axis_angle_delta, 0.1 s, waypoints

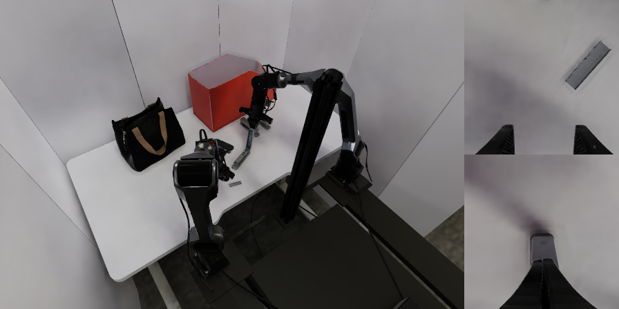R 338 -110 102, -10 19 -98, -91 -42 1, 0. L 225 128 87, 9 -22 -97, -91 -42 1, 36. Camera -331 437 992, 53 -35 -78, -55 -84 0

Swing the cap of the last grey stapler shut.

right position: -2.7 5.3 1.2; rotation: -0.90 -0.43 -0.01 6.6
left position: 0.0 0.0 -0.1; rotation: 0.75 0.61 0.25 0.3; gripper: 3.6
